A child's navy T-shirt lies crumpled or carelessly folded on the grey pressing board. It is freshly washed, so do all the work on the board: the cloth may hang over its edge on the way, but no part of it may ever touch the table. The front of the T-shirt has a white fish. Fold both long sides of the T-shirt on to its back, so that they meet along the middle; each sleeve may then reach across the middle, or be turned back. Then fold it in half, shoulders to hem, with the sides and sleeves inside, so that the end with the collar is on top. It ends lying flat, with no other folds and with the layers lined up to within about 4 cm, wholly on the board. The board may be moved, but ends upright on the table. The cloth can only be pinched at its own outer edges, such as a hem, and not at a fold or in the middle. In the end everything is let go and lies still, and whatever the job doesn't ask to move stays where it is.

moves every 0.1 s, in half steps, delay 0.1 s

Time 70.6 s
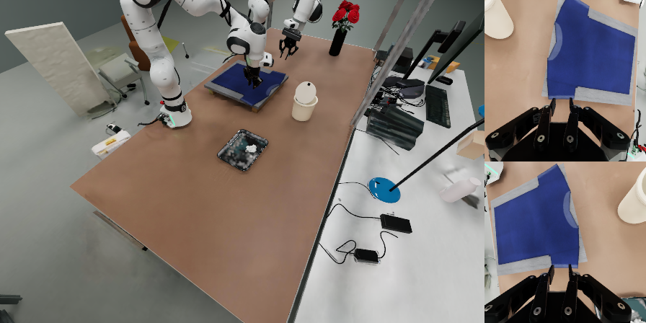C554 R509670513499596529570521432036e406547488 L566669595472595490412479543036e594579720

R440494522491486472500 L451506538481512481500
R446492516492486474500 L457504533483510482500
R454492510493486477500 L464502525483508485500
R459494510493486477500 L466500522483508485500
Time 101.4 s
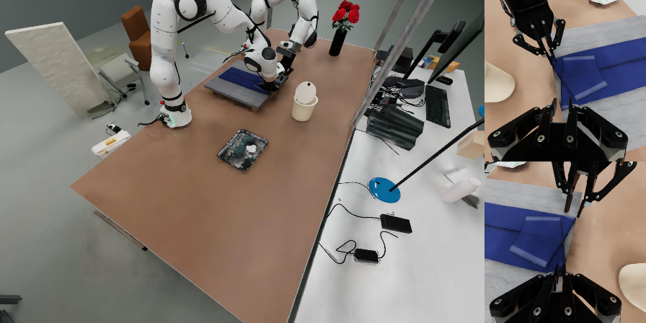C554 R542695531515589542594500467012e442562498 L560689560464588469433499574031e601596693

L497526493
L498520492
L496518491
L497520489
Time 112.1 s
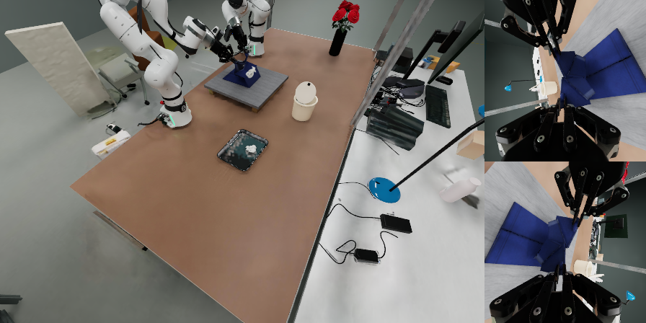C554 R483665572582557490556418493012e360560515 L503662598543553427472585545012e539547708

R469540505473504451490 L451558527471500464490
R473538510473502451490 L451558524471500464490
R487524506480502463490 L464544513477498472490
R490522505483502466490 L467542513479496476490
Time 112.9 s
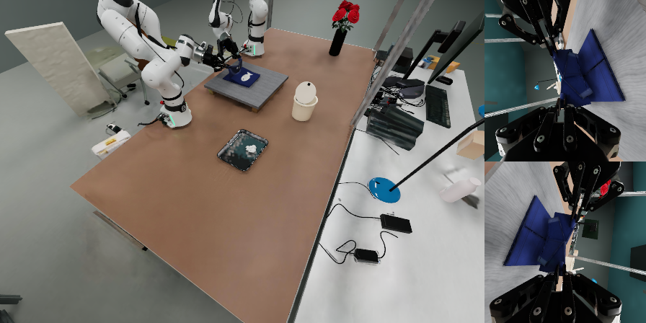C554 R473674577595527483529405511012e346576528 L492673604552525418499596528012e501552701

R499514502494504483490 L487516511487496490490
R496516502494506483490 L490516508489494491490
R495516501494506483490 L492518509491494492490
R496516502494506483490 L494518510491494492490
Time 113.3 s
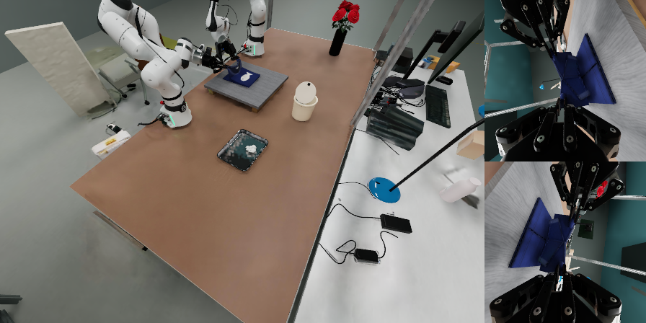C554 R471675578596521482524404514012e343581530 L489674605554518418504597524012e491556704

R496516502496504484490 L493518512490496494490e433536523
R497516501495504485490 L492518514490496494490e438536526
R501514498497506489490 L496514511491496495490
R503512495499506490490 L500512507494496499490
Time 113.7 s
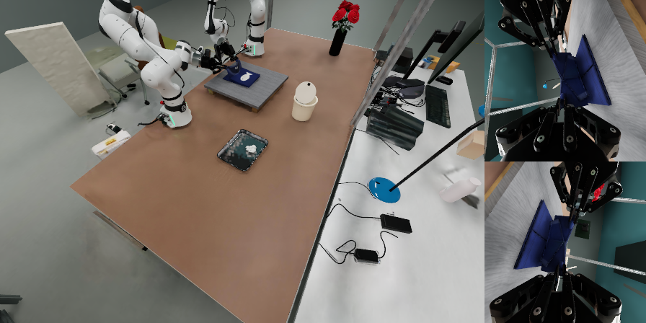C554 R469676579597516482519403517012e341584531 L487676607554513417508597521012e485559706

R507510492500506493490 L505508503
R508510491501506494490 L511506502
R508510491500506496490 L510506503
R508510491500506496490 L509506505
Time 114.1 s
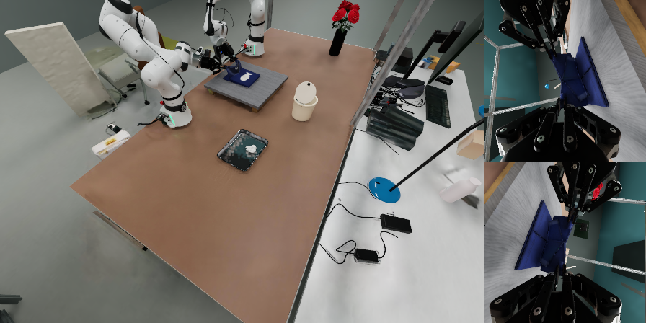C554 R469676579597515481518403517012e340586532 L487676606555512417508598520012e482561707

R506508494500504496490 L507506504
R505504496 L505506503
L503504502
L501504503
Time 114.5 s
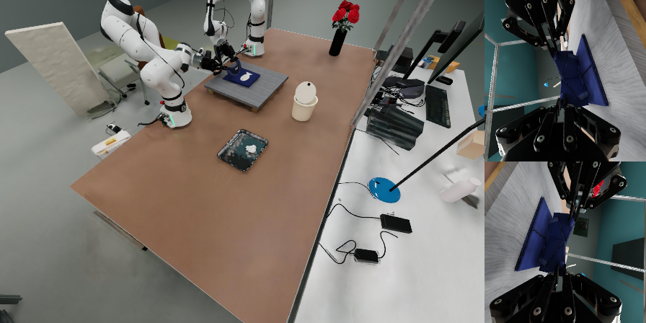C554 R470677578597513479517403517012e340588533 L488676607556512418507598519012e482561707

hold
hold
hold
hold
R498500499500500500514 L497502501501500498514
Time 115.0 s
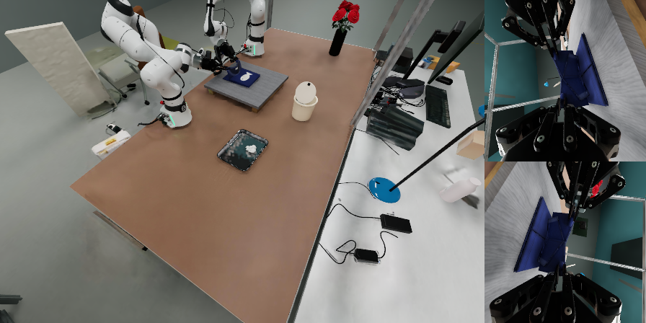C554 R470677579597512479516403517012e340589534 L488677607556512418507598519012e481561707

R498500499500500500510 L499502502501500498510
R498500499500500500510 L500502500501500498510
L500500500
hold
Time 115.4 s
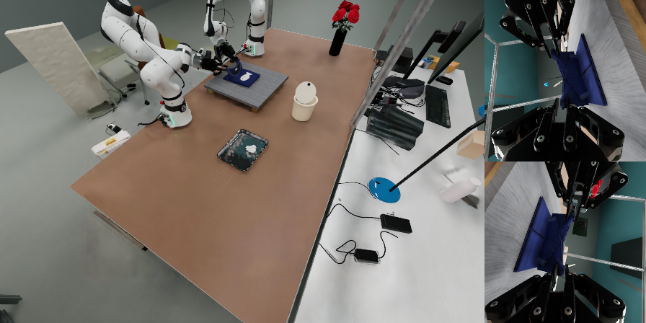C554 R471677578597512479516403517022e340589534 L488677607556512418507598519022e481561707

hold
hold
hold
hold
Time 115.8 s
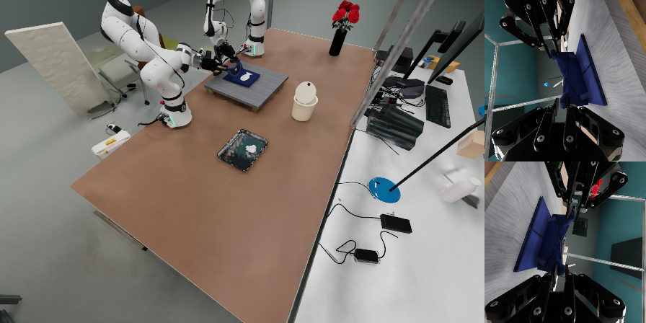C554 R471677578597512479516403517022e340589534 L488677607556512418507598519022e481561707

hold
hold
R486512508510508506500 L489512507503494511500
R472524516522516513500 L475524515504486524500
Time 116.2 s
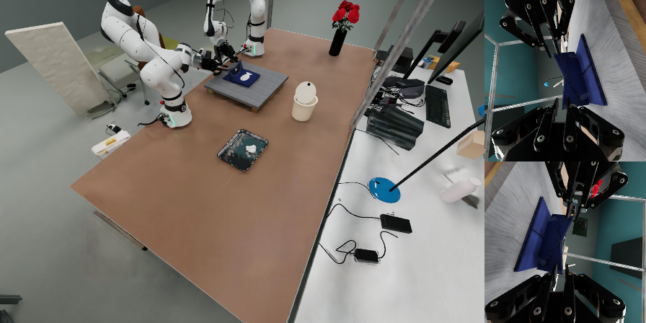C554 R470677578597513479516403516022e340588534 L488677607557512418507598519022e481561707

R461530526531518519500 L461530523506484536500
R458532531536518522500 L455534524506484544500
R451520536536516529500 L446518531511488548500
R442506538537516536500 L441504539513490552500e572454504
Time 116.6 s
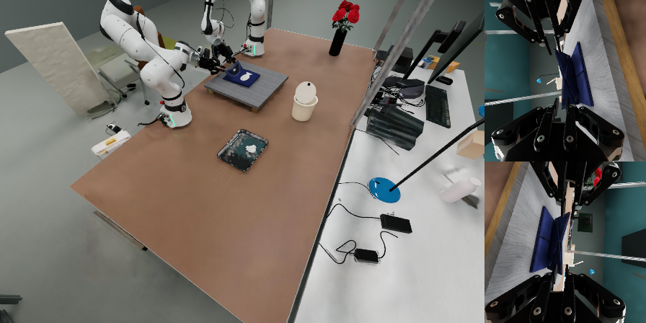C554 R463681583594524475524403498022e342584532 L481681611560523423490597522022e483560707

R443480529535516539532 L451476547519488554531e618434498
R444456515534516544532 L464454553523488556531
R453432486534508544529 L498426555524494557528
R460424462533500543519 L530412558527500556518
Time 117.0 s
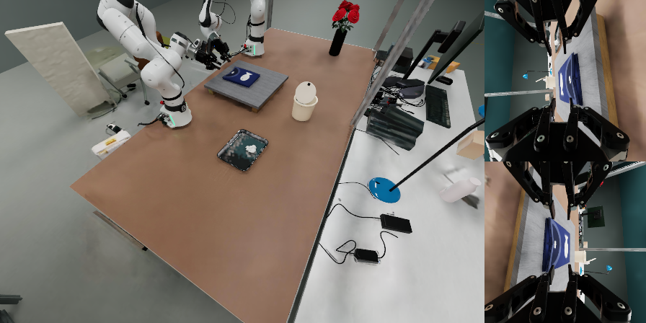C554 R456675589588542476537410478044e349572524 L473677616557541428468591526045e496554707

R469452446522496537509 L542434551521504543508
R471468436519492535500 L554426554521508543500
R478490447513492529500 L541452544515510533500
R483464448519488527500 L545440546513512536500
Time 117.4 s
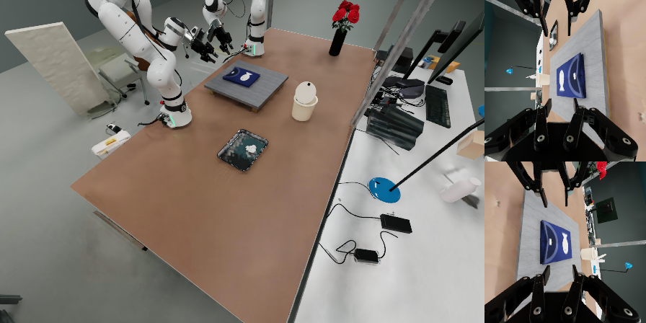C554 R452664582580557482549420465053e357558504 L478666621548556433451581533053e527547704

R483440448526484527500 L550424549520504537500
R482414440534482530500 L557406553527498537500e782586492
R487426455528484519500 L543426545524498531500e724580492
R492448470519486507500 L528458535516502524500
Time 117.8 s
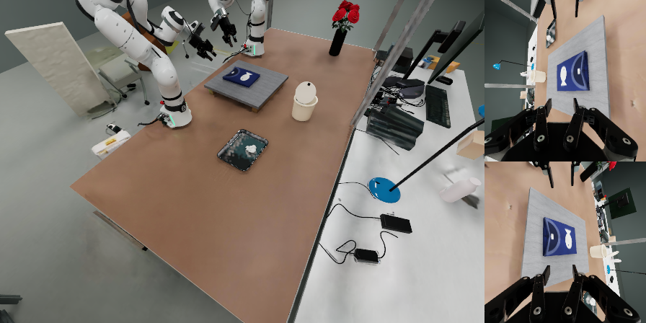C554 R449656576570571492562434457053e358556487 L484653625541568439440570538053e554551703

R500476481510488499500 L516492528510504515500
R505496484503490499500 L508512521505504508500
R510502487502492501500 L505516515
R509504489502492501500 L504514509
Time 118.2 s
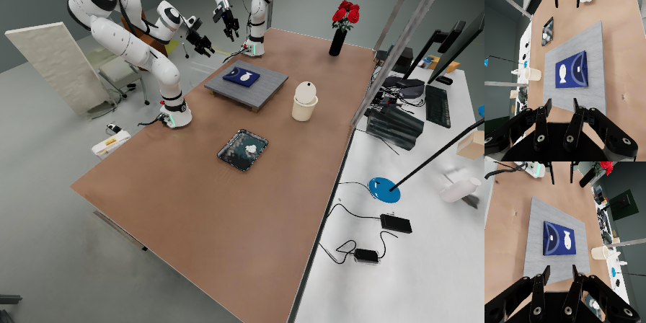C554 R448652575570571496563436457053e354558478 L486651628536572441436565541053e568557702

R507500492500494500500 L501510505
R504498493 L499506502
hold
L494500499
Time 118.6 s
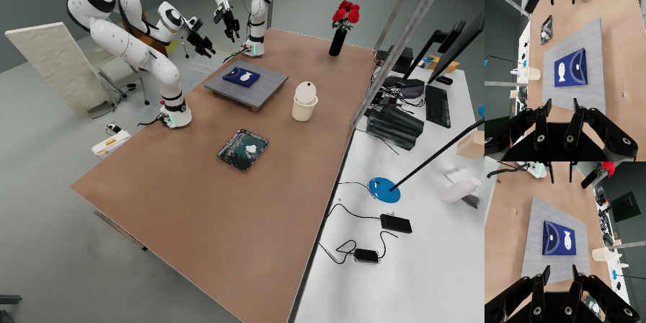C554 R449653573570571498564436458053e353559477 L487652629536573442437565542053e569557702

L494498499
L495498497
L497498498
L499500497
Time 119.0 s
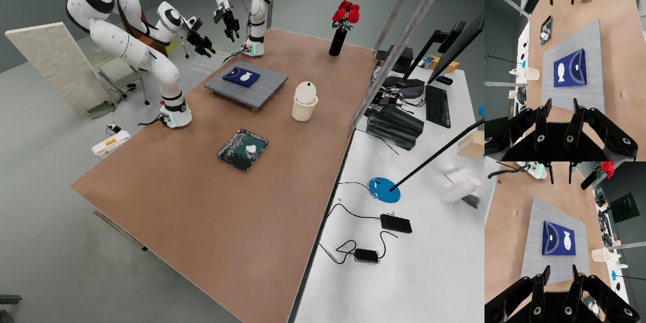C554 R449652573571571498564435458053e353559476 L486652629535573441436564542053e570558702

hold
hold
hold
hold
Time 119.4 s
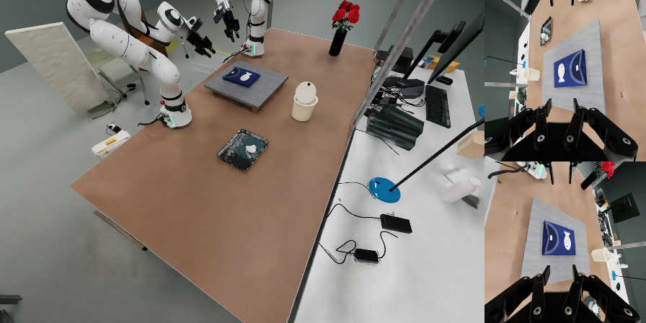C554 R449652573571571498564435458053e353559476 L486652629535573441436565542053e570558702

hold
hold
hold
hold
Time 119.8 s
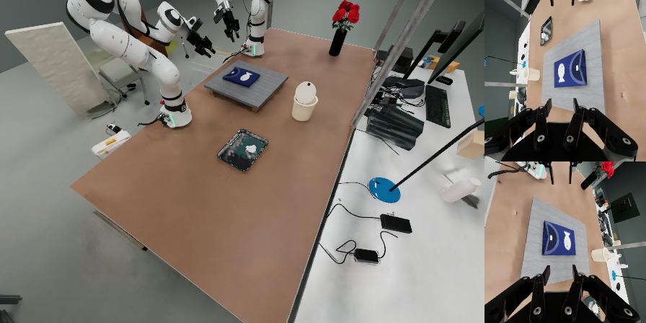C554 R449652573571571498564435458053e353559476 L486652629535573441436565542053e570558702

hold
hold
hold
hold
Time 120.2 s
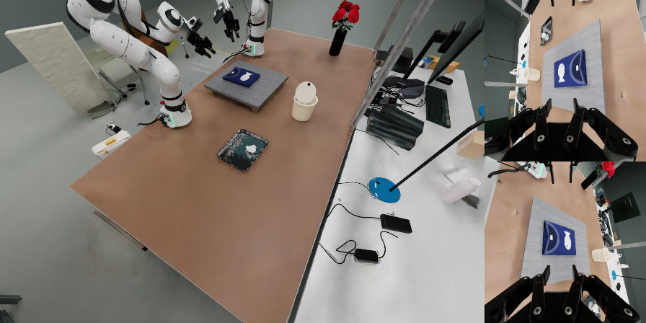C554 R449653573570571498564436458053e353559476 L486652629535573441436564542053e570558702

hold
hold
hold
hold
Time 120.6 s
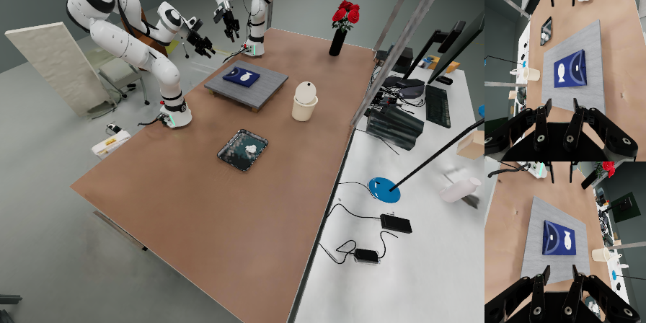C554 R449653573570571498564436458053e353559476 L486652629535573441436564542053e570558702

done
